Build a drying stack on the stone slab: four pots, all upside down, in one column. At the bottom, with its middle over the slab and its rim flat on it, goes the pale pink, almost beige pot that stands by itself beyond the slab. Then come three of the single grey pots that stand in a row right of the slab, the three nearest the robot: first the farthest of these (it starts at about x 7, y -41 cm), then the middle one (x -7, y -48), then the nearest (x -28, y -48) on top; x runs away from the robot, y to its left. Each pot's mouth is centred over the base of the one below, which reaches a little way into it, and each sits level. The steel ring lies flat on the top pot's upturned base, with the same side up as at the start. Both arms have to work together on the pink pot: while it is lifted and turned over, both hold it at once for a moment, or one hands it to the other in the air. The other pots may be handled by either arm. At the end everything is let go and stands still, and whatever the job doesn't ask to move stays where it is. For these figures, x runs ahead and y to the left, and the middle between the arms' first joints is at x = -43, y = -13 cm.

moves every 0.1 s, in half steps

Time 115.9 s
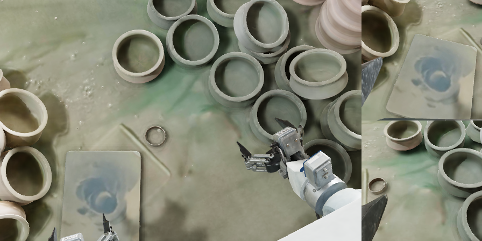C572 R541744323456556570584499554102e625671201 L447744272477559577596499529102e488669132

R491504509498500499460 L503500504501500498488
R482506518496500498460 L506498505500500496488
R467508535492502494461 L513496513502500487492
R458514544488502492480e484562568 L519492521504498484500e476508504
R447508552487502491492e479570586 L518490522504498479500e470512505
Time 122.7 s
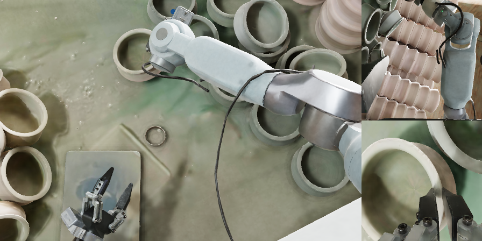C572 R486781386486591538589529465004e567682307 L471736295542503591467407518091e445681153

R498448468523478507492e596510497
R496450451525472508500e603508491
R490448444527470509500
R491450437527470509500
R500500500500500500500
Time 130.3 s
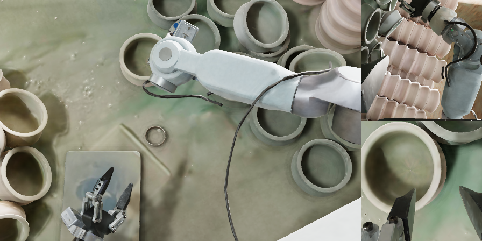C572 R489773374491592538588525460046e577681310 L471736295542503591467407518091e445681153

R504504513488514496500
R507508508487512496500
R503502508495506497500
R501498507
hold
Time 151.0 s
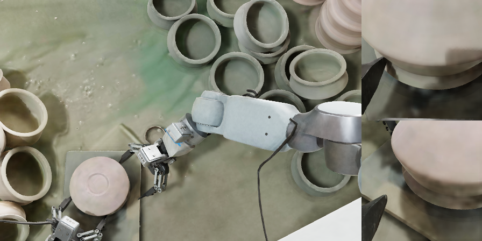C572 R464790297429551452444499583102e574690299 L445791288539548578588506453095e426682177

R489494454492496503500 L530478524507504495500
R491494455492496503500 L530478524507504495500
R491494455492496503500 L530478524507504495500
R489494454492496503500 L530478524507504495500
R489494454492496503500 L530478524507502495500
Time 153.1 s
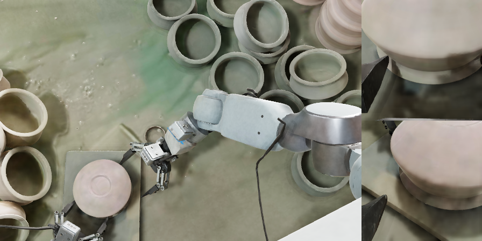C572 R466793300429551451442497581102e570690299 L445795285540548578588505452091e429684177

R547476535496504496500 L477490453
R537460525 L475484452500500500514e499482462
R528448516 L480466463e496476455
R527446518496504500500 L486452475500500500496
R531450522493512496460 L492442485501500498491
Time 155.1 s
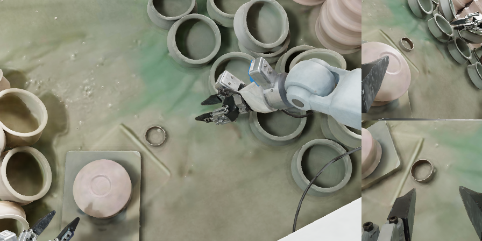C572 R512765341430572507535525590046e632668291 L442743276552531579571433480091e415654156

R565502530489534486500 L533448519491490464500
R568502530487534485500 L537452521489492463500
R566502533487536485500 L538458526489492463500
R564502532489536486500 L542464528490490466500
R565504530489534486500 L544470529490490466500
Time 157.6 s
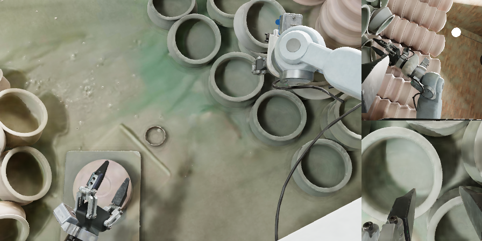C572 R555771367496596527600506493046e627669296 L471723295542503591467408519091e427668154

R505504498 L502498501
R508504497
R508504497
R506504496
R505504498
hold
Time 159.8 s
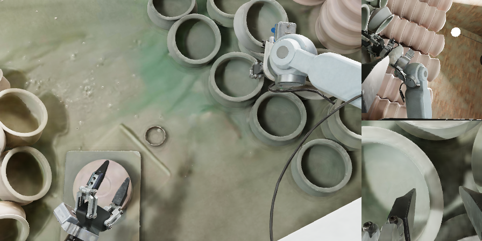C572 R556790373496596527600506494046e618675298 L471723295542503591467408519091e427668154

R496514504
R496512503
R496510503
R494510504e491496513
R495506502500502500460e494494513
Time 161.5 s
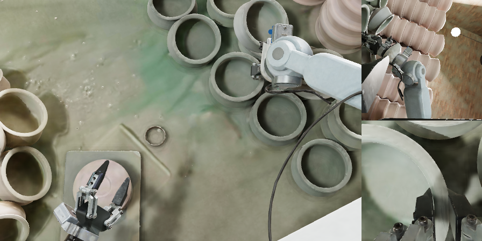C572 R555792373497596526600505493014e617675300 L471723295542503591467408519091e427668154

R487482489
R481476484
R473468478
R467462472
R457454470504496504490
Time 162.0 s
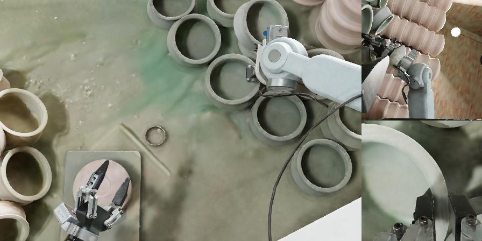C572 R551785368497596527600505493013e619674299 L471723295542503591467408519091e427668154

R449448468508492506490
R441442466514486512490
R437440464521480515490
R435440461525476517490
R433442455524476519490
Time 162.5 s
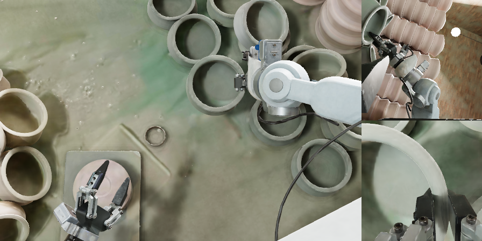C572 R539772362485590540599514507013e626670296 L471723295542503591467408519091e427668154

R432442457524476519490
R436442459526474520490
R435444456526474520490
R438446458525476517490e521498475
R436444459524476519490e516502477
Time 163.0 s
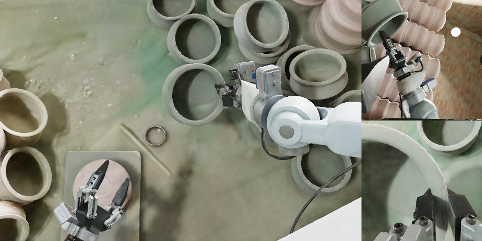C572 R521756353458572556590525536013e634667290 L471723295542503591467408519091e427668154

R437440461524478519490
R438440462524478519490
R436444459524476519490
R438444462527476518490
R440444463527476518490
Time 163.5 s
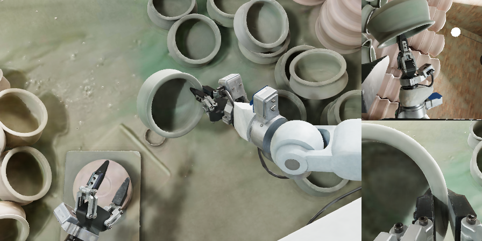C572 R505740346436549560576525560013e635667288 L471723295542503591467408519091e427668154

R441446461524476519490
R442448464524476519490
R452456471525478517490e496516487
R459462475527478518490e494518486
R469470482524480519490
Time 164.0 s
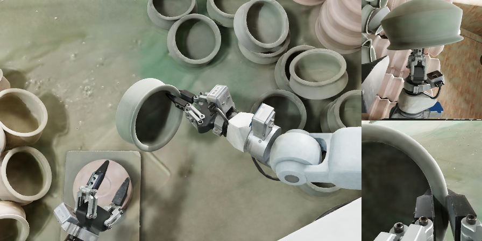C572 R492728338418523552557519580013e634669286 L471723295542503591467408519091e427668154

R475478487521480515490
R482486491515486510490
R488486496512492508490
R491490496506496505490
R495494497
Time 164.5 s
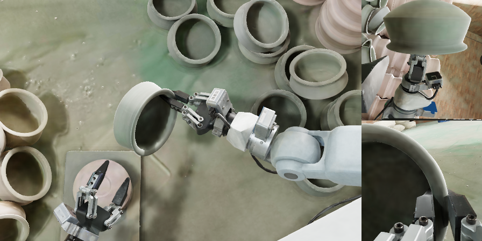C572 R489726336412512547548513587013e633671286 L471723295542503591467408519091e427668154

R495494497
R495492497
R496492498
R496492498
R496494498
R496494498
R498496499
hold
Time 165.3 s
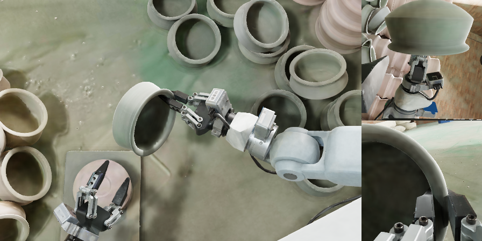C572 R489725336412512546548514587013e633671286 L471723295542503591467408519091e427669155

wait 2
L505500507
R500500500 L509500513502502501500
L517502529
L521508539504502500500
L527506545505502498500
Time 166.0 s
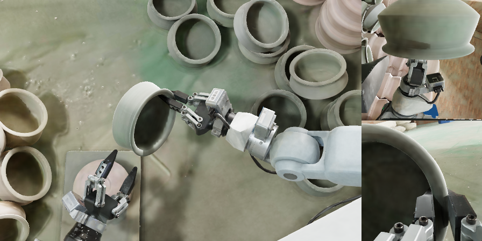C572 R489725336412511546548514587013e633671286 L475723302543500590467407516091e430675158

L526510547504500500500
R499502497 L522506540504500500500
R498502495 L517508533e504524531
R496504489498498499490 L510506521502500501500e495510522
R495506484497496501490 L504502513
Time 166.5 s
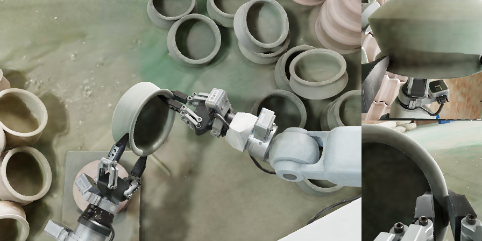C572 R489725336412511547548514587013e633671286 L480724310544497590466407513091e433681165

R493506479e502508487 L503498508
R489506472497494501490e501508485 L500494509
R488508465496494500490 L501494507
R487508460496492500490 L502490510
R482508451496488500514 L501488512
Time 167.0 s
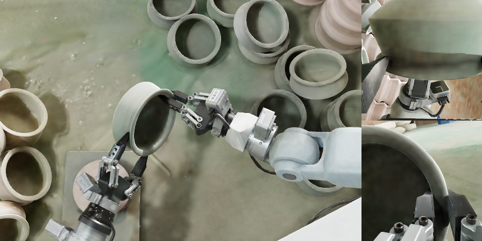C572 R489725336412511547548514587014e633672285 L480724310544498590467407514092e433682165

R479506440497484501511 L503486513504500500500
R478506433498476499518 L503484513e491500513
R480508429498468499509 L503486513e489500513
R482510428500460500514 L502486510
R485510428500454500509 L500486509
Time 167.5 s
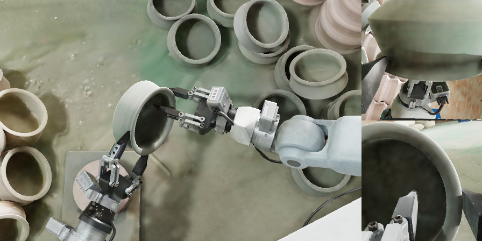C572 R487724333406510531533512594044e633669288 L481724311544497590467407514093e431681166

R489510428501450498514 L499486511
R494510428503450499509e493498514 L501486512
R496512428503450499514e486506511 L502486510
R497512431500450500508 L501486512
R496510433500450500514 L499484511
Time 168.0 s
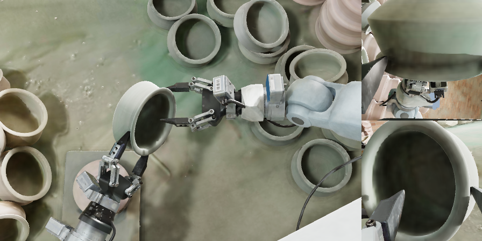C572 R489724328401510497498507600072e631667294 L481724311544497590467407514093e431681166

R499510435503450499509 L499484511
R501512436501450498515 L501484512
R505512437500450500508 L501484512
R502512438500452500514 L498486508e490498511
R502514438500454500508 L495486506e488496510
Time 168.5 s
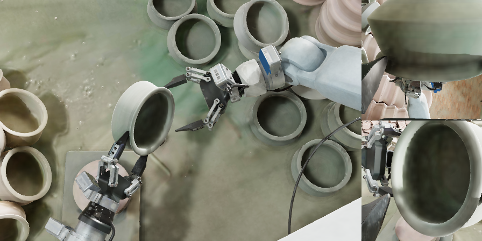C572 R491724324408512464464502593099e621669302 L480724311544497590467407514093e430681167

R498516441500458500505e443528520 L492490503504500500500
R496520446501462498500e442526518 L489494499505500503500
R488520440499470497500 L485496495509502509500
R482520437499476497500 L481498493512502513500
R477526430497482496500 L474506489515504519507
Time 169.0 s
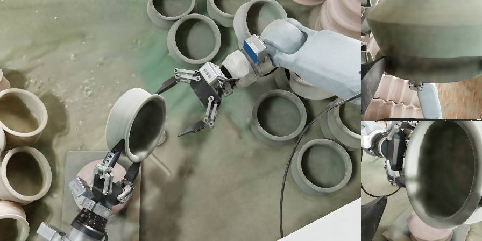C572 R488727321416515448447499585102e611672307 L477727307546496588475404509094e428679167

R472526426497486496500 L469506487520504523500
R468528421497488496500 L463508484520504528500
R466528420496488496500 L461510485521504530500
R465530418496490494500 L459510484521506533500
R465530418498490495500 L456510485521506533500
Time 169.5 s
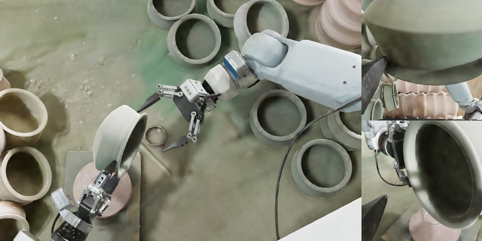C572 R480732313417518447446499584102e607675306 L469733299554497584503400494095e425677168

R468530417496490496500 L456510485522504531500
R470534418496490494500 L458510486521504533500
R471540419496490494500 L460514487521504533500
R471540420496492494500 L460512491521504533500
R473546424496492494500 L463516493520506532500
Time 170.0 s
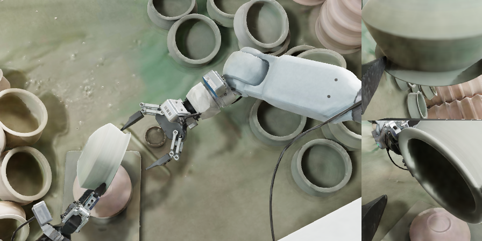C572 R471738305418522447445499584102e602679305 L459742291560502580533408478095e422675169

R478550424498492495500 L465516494521506533500
R480556429498492495500 L467520499521504535500
R484560429497492492500 L473522500519504534500
R488564436497492492500 L479524505520504532500
R492566440496492494500 L484524510521504533500e512518513
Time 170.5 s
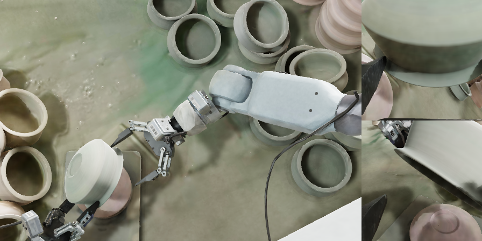C572 R465749298419525447445498583102e595683303 L452754286562513577559428465095e421675172

R496568446497492492500 L492526516521504535500
R499568453497494492500 L496522521521502533500
R502564456499494493500 L503518526520502532500
R503564459499494493500 L509518527520504532500
R501556458496494494500e470524476 L512512526520504532500
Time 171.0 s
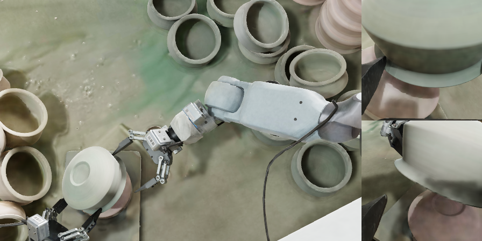C572 R464762297420529447445499583102e589686301 L448766286558526578579456456095e422677173

R500552460496494494500e470524476 L514510525520502532500
R499544462498494495500 L516504526520502532500
R497538461500492496500 L519500525518502531500
R496522460496494498500 L520488523514502516500
R493518461496494498500 L522484522513502513500e517512493
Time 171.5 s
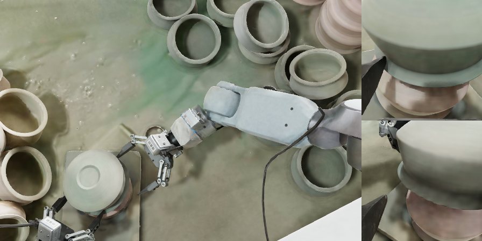C572 R465770297421533448445500583102e584689299 L447773287550535579587484453095e423677172

R493520461496494498500 L521488524515502519500e521514490
R492518462498494499500 L523486525515500514500
R490516462498492499500 L523484525513502511500
R490514462498492499500 L523484525513502511500
R490510462498492499500 L524482523513502506500
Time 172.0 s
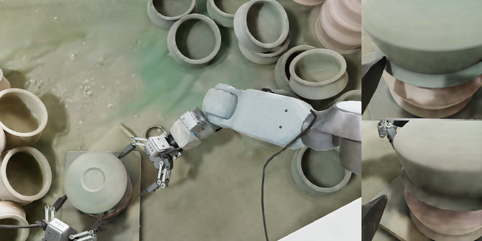C572 R465775297422535448445500583102e581690299 L446777287544539581588500452095e425678170

R490508462497494501500 L527480522512502504500e521516495
R488508461497494501500e484512483 L525482521510502503500e522518496
R488504461497494501500 L525480521510502498500
R488498461495494502500 L525476521509502496500
R488496461495494502500 L525476521509502496500
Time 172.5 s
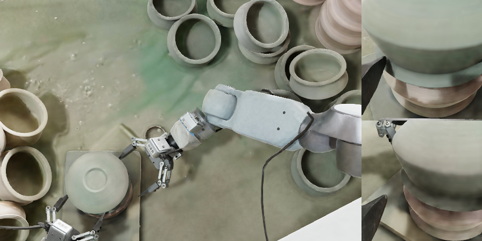C572 R465777297422535448445500583102e580690298 L446778287542539582588504452095e427680169

R488496461495494502500 L525474521508502497500
R489496459497494501500 L525474521506502496500
R489496459497494501500 L525474521507502495500
R489494459496492503500 L525474521509504496500
R489496459495492502500 L525474521508504497500
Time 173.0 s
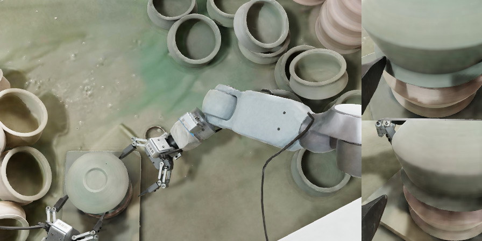C572 R465777297422536448445500583102e580690297 L446778287542539582588504453095e428680169

R489496459495494502500 L525476521508504497500
R488494461496494503500 L524474523509502496500
R488494461496494503500 L524474523507502495500
R488500461496494503500 L524480523507502495500
R488504461496494503500 L525486521508502497500
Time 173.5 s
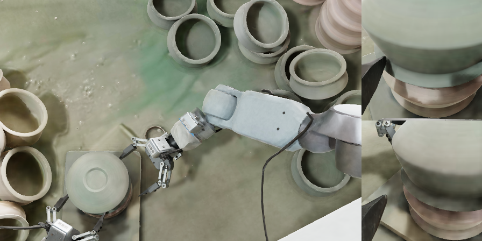C572 R465777297422535449445500583102e579691297 L446778287542539582588504453095e428680169

R487510460497494501500 L523490521508502497500
R488512458496492500500 L523492521507504495500
R489512459495492502500 L523494521507504495500
R488510461496494503500 L524492523508502497500e525524508
R488510461497494501500 L525490521508502497500e527524505
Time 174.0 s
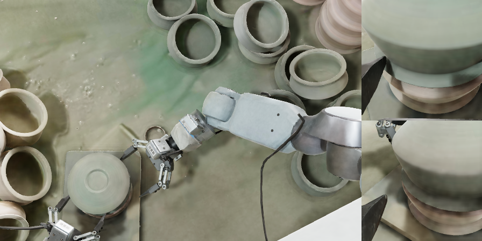C572 R465780297422535448445500583102e576691297 L446782288543539582588505452095e430683171

R487508460497494501500 L523488521507502495500
R490502470497494501500 L514490512504502497500
R495496484497496501500 L509490509503502499500
R499494493 L504492502500500500500
R501496503500498500500 L496496494
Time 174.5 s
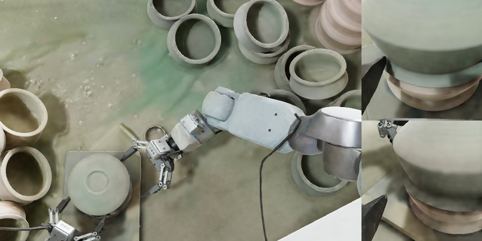C572 R465781297423535447444500583102e575691297 L446783287542539582588504452095e431683170

R517494524 L487492478e508496479
R537490543 L479492462e507492472
R549484554 L471490454
R549478549 L469486451
R544470542497508496500e562494502 L473470460
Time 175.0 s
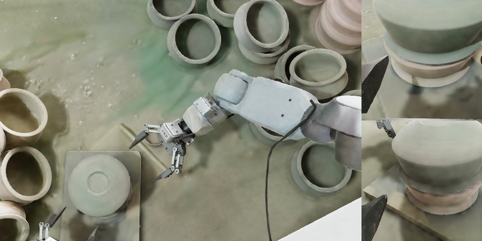C572 R473775307422535448444500583102e582688300 L441779277543538582588504452091e431680164

R542466541495514493500e573494492 L480456468
R553474533489526490460 L488446480e495464457
R557478529488532487460 L491442487499498497500e498466459
R564486514485532486460 L496438494497498492500
R561484513487534487473 L496438496496498489500
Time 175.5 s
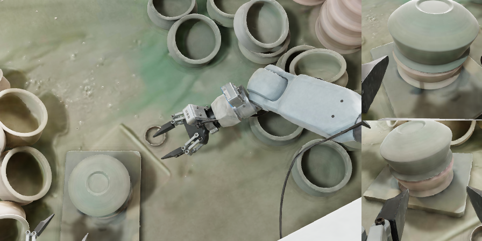C572 R485769317415538463465511593061e603686296 L439768273543539582588500453091e428671156

R564490510487534485485 L499438497495496484500
R569492505485532486494 L502440496493496479500
R569494505485532486500 L501440498492496476500e491470482
R571498506486534484500 L500440500491494473500e493472483
R570498504486534484500 L502438501489492468500
